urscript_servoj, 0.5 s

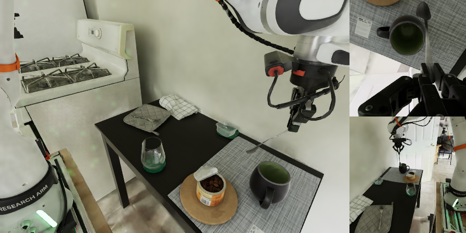R joints -17 22 -17 -97 3 123 30, 571 -359 261, 2 -7 -100, 91 42 -1, 14. Camera 94 -430 518, 56 63 -53, 75 -66 1
servoj([-0.2971, 0.3841, -0.2910, -1.6986, 0.0567, 2.1412, 0.5312])
rq_move(214)

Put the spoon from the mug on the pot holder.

servoj([-0.2408, 0.3229, -0.2555, -1.8167, 0.0877, 2.1298, 0.6139])
rq_move(254)
